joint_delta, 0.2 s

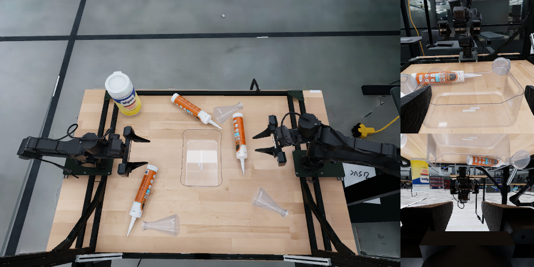R joints -20 27 14 -4 -25 -8, 23 -201 193, -9 96 -25, -100 -9 -1, 45. L joints -3 2 0 0 -3 3, -7 218 187, -2 -100 -3, -100 2 -3, 80. Camera -290 1 1029, 39 1 -92, 0 -100 -1

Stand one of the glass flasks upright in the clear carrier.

R381650583448388370499
